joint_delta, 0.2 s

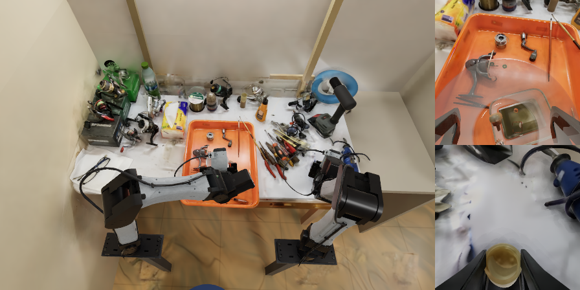R joints -18 97 21 41 4 0, 345 -433 20, 75 -32 -58, -36 -93 5, 30. L joints -69 101 72 -43 -53 -69, 259 13 150, 81 10 -58, 15 -99 3, 81. Camera -155 0 960, 53 2 -85, 3 -100 0

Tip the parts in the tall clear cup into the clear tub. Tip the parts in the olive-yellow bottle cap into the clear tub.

R494563489615480517495 L495509514433469452496
